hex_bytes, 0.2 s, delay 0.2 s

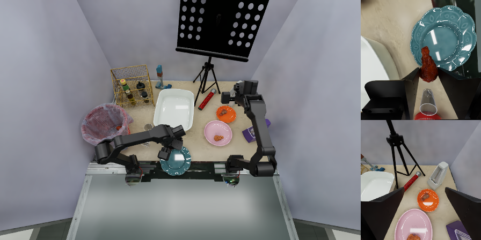R 314 658 526, -1 63 78, 100 0 1, 86. L -64 843 278, 7 99 8, -30 10 -95, 33. Camera 950, 0 88 48, 100 0 0

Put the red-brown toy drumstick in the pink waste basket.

8008008008008008000006406EA6698B279C612FFF
